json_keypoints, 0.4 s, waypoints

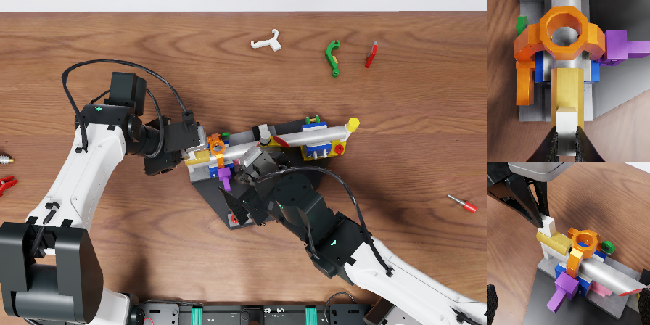R 267 26 171, 62 63 -47, 71 -71 -2, 94. L 327 146 120, 11 -48 -87, -98 -20 -1, 12. Camera 41 24 908, 32 0 -95, 0 -100 0
{"right": {"points": [193.5, -49.4, 228.1, 226.9, 66.5, 172.3, 307.9, -14.0, 170.4]}, "left": {"points": [313.6, 204.3, 224.0, 311.6, 143.0, 119.7, 342.7, 149.4, 120.1]}}

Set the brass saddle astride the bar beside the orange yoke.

{"right": {"points": [193.1, -49.1, 226.0, 226.3, 66.7, 169.4, 307.6, -14.7, 167.5]}, "left": {"points": [314.5, 204.3, 220.7, 317.4, 144.1, 116.4, 337.0, 148.3, 116.5]}}
